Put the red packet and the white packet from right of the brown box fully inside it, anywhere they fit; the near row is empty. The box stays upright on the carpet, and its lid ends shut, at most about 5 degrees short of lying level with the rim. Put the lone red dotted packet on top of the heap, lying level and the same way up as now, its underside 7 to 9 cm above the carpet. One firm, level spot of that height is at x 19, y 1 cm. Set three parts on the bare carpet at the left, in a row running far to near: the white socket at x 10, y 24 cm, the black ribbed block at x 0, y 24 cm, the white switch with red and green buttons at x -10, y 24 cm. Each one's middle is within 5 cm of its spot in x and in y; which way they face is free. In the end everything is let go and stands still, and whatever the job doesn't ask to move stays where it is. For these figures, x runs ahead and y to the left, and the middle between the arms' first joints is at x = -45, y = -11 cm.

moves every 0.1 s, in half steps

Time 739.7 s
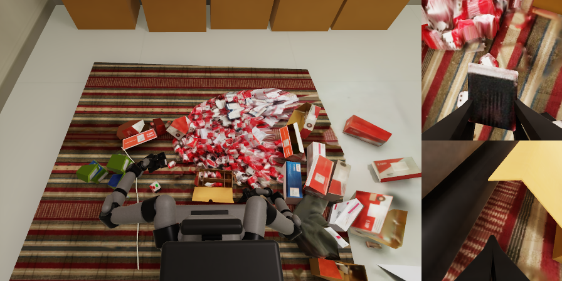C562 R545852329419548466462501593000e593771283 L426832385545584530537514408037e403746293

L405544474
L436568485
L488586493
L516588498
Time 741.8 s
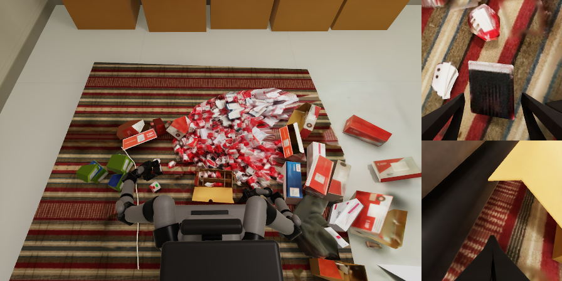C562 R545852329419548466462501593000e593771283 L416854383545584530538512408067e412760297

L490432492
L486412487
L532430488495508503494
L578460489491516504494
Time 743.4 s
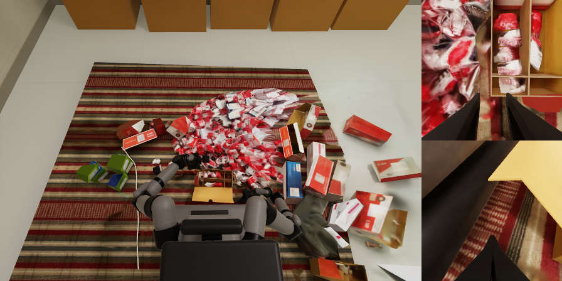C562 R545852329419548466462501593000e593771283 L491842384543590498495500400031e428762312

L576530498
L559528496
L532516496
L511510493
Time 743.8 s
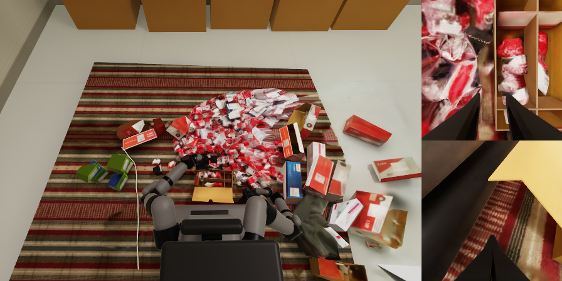C562 R545852329419548466462501593000e593771283 L501845385543590497493500400031e436765314

L500506492
L498506492
L500508492
L498508492
L500506494
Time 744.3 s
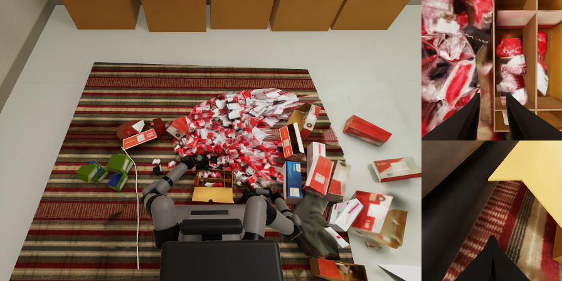C562 R545852329419548466462501593000e593771283 L501845384543590497493500400031e436765314

hold
hold
hold
L504512499500500500495
L508522500500500500495
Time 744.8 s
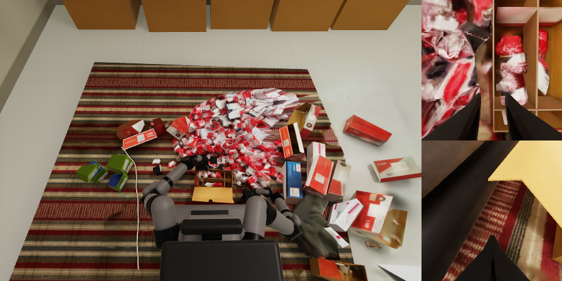C562 R545852329419548466462501593000e593771283 L501847384542591497494499400027e437766314

L512534497500500500495
L516534500
L513526501
L509518502
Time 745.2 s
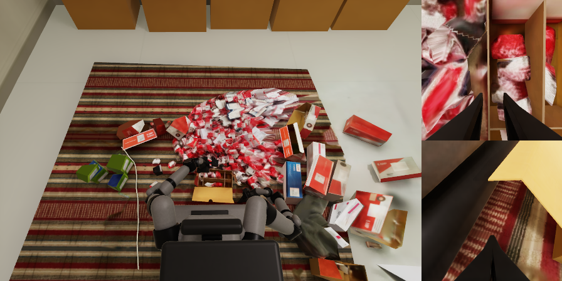C562 R545852329419548466462501593000e593771283 L503853383542591496493499400024e440768314

L505508505500500498476
L500508500498500500476
L498506499498500500489
L496506499
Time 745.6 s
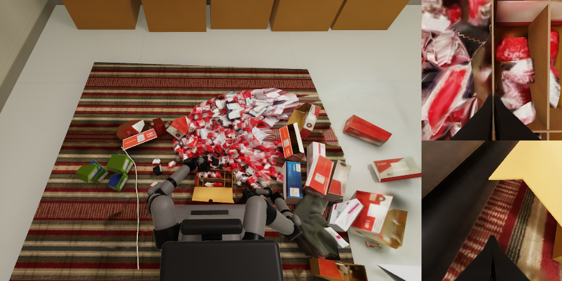C562 R545852329419548466462501593000e593771283 L503853384542590497493499400001e441768315

L498506499
L498506499
L496506499
L498506499
L497506497
L498506499
L496506499
L496506499
L498506499
L497506497
L497506497
L496506499
L498506499
L498506499
L498506499
R482502501 L495506497
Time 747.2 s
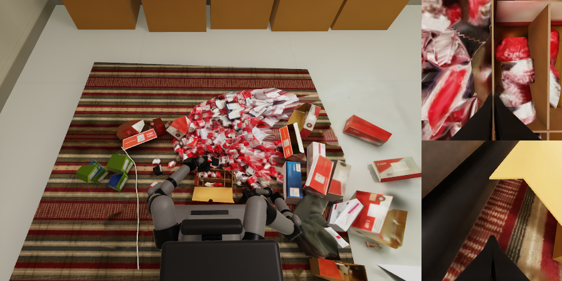C562 R545852329419548467462501593000e593771283 L503853384542591496493499400002e442768315

R463502499499500502500 L495506497
R435502498498500507500 L498506499
R421504499498500507500 L500506498
R441478519500514508500 L498506499
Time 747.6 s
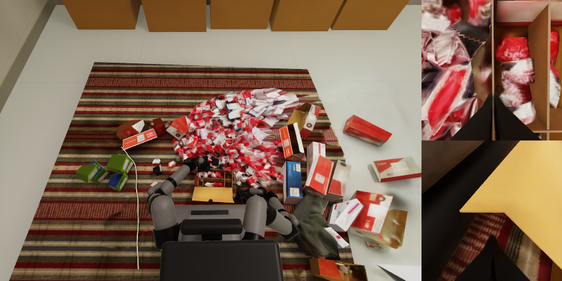C562 R534851330417545467463500593000e592772283 L503853384542591496493499400002e442768315

R470452536498530509500 L496506499
R502446549498544507500 L496506499
R509454553497550505500 L497506497
R505460561499560504500 L497506497
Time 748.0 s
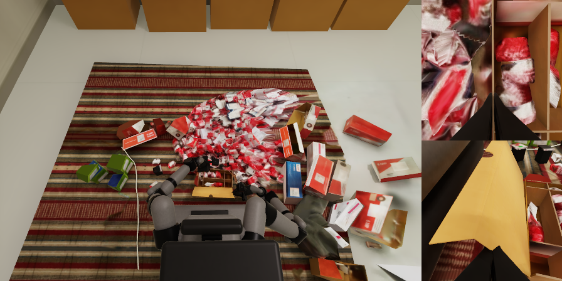C562 R532841341409540495495499600000e598766278 L503853384542591496493499400002e442768315

R506464566498566500500 L498506499
R499466562497564486500e539442490 L498506499
R489466556491558473500 L496506499
R475464548487540464500 L496506499
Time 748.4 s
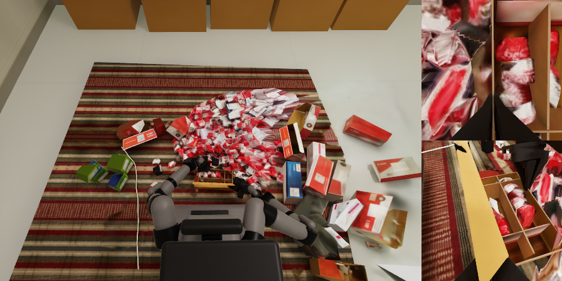C562 R530836352421553530537503593000e604757277 L503853384542591496493499400002e442768315

R471460550485528458500 L497506497
R462466547486514460500 L495506497500498500523
R453474541484506463500 L496506499500498500523
R459486541489500472500 L496486499500500500517
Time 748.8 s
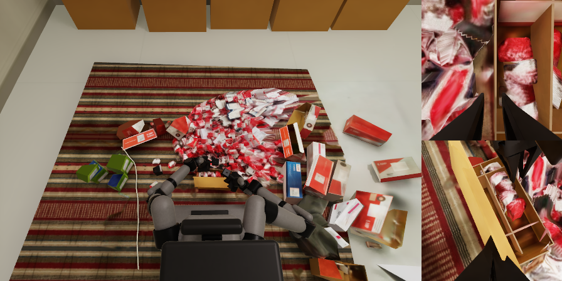C562 R524833359443577528547503588000e602757285 L503854384542591498494500400022e441768315

R464486544495496481500 L492468500
R480508544496492484500 L460446529500500500509
R488524544495490487500 L438432559500500500509
R493538545495490489500 L406428579502500501512
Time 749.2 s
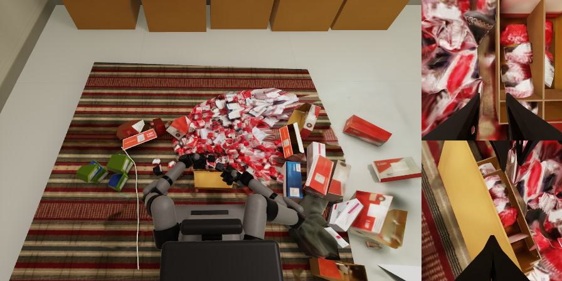C562 R521836367450584522542501591000e595762294 L495845389542591496493498400032e436764316

R493546547495492489500 L394428580504500499508
R494556541496494491500 L377446545502498500505
R492560535496494493500 L371454522
R490550519497496497500 L386466506
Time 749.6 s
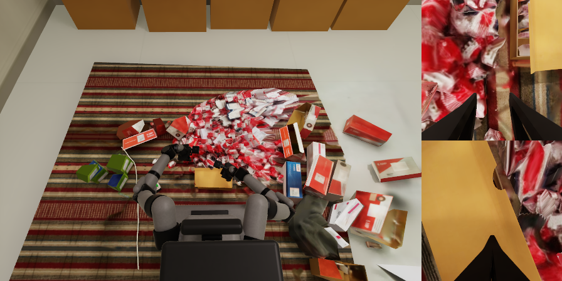C562 R521848374456588518539501592000e587766301 L471836397542591496494499400038e428757316

R490538509 L412466510
R490524502 L459476508
R496520499 L490482509
R496510499 L505488505
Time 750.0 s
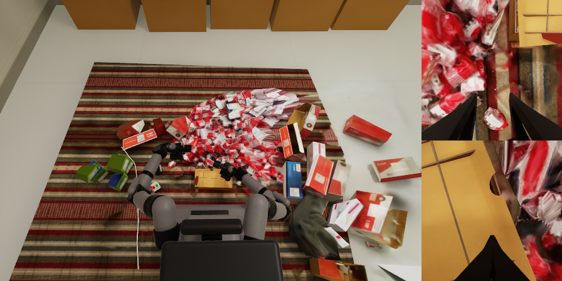C562 R521851376456588518538500592000e584768302 L462834397542591497495499400038e424755315

R498506499 L505490505
R497504497 L503492505
R497502497 L503492503
R497502497 L503492503
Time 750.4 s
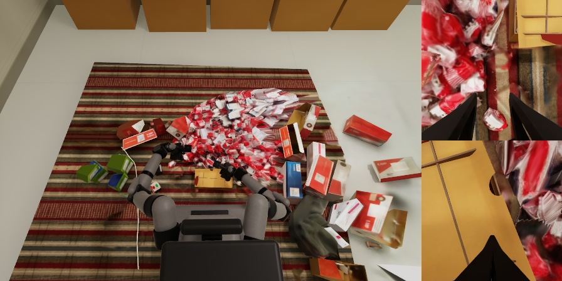C562 R521851376456588518538500592000e584768302 L463833397542591497494499400038e424755315

R498502499 L501494504
R497502497 L501494504
L500496502
hold
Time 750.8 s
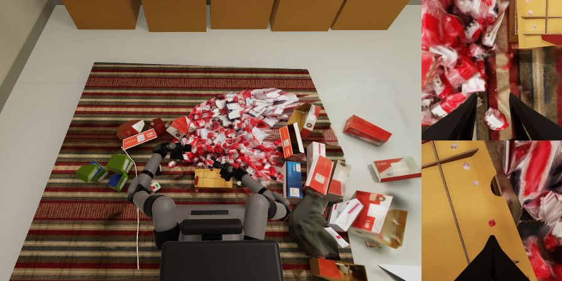C562 R520852376456588518538501593000e584768302 L463833398542591497494499400038e424754315

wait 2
R504486499
R508472498
R532450496
R553440491
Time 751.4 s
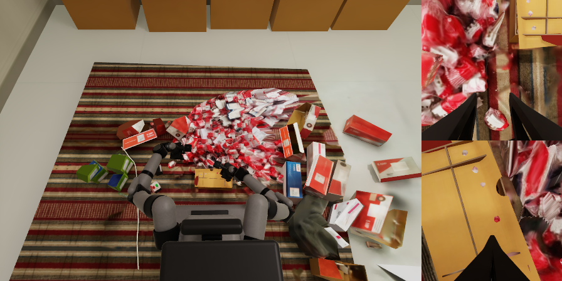C562 R522846374454587517537501593000e588765300 L463833398542591497494499400038e424754315

R576434491
R582434492
R570448491
R554460493
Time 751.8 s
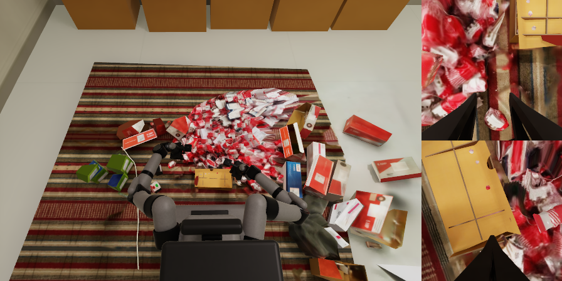C562 R536835372456588517538501592000e598755297 L463833398542591497494499400038e424754315

R523478494
R506488499
R502496500
R498496500
R499496502
R500494502
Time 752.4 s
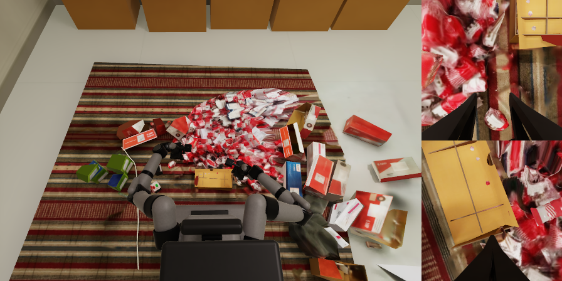C562 R538833372456588517538501593000e600752296 L463833398542591497494499400038e424754315

R500496500
R500496502
hold
hold
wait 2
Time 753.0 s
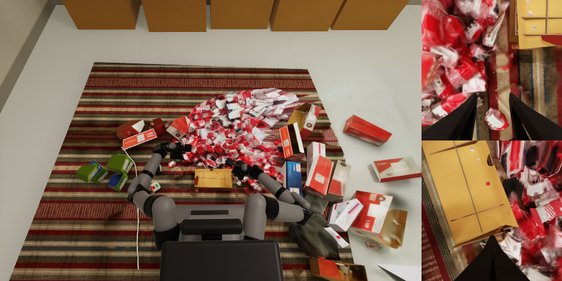C562 R538833372456588517538501593000e600752296 L463833398542591497494499400038e424754315

R500500500500500500540 L500500500500500500524
R500500500500500500540 L502500500500500500524
R500500500500500500540 L500500500500500500514
R500500500500500500534
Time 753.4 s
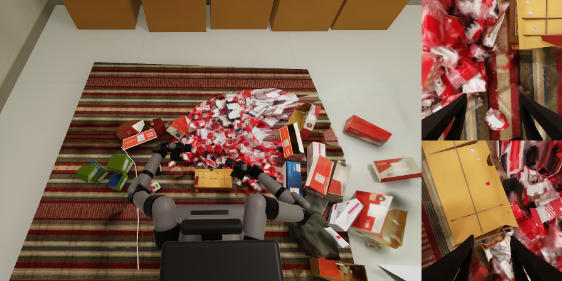C562 R538833372456588517538501593049e600752296 L463833398542591497494499400062e424754315

R500500500500500500520
R500500500500500500509
hold
hold
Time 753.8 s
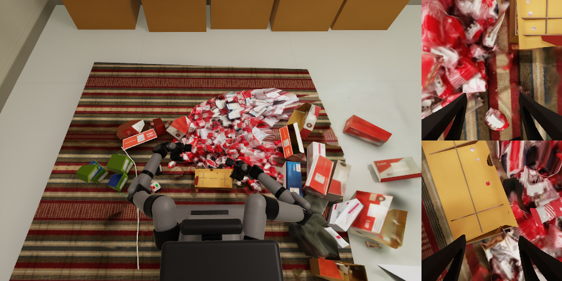C562 R538833372456588517538501593063e600752296 L463833398542591497494499400062e424754315

hold
hold
hold
hold
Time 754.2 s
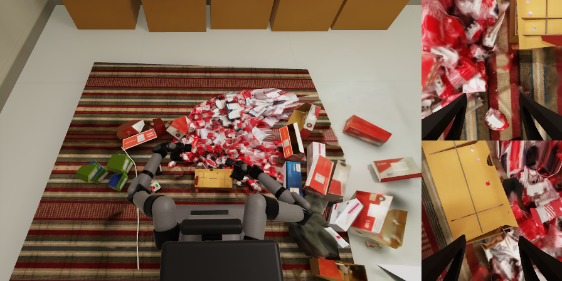C562 R538833372456588517538501593063e600752296 L463833398542591497494499400062e424754315

hold
hold
hold
hold
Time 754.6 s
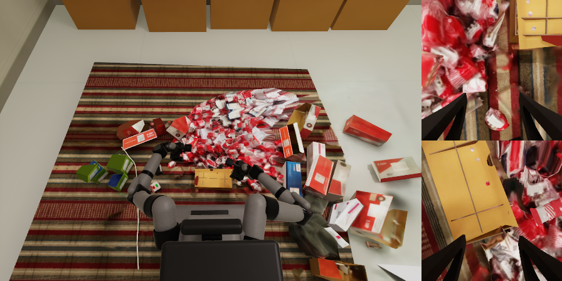C562 R538833372456588517538501593063e600752296 L463833398542591497494499400062e424754315

hold
hold
hold
hold
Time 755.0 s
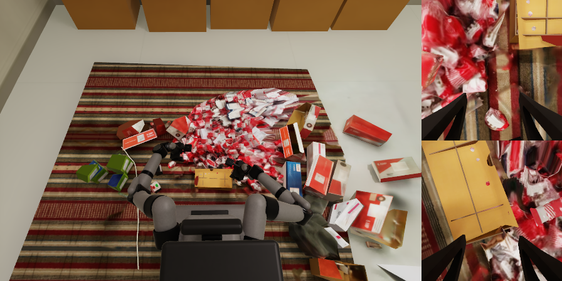C562 R538833372456588517538501593063e600752296 L463833398542591497494499400062e424754315

done
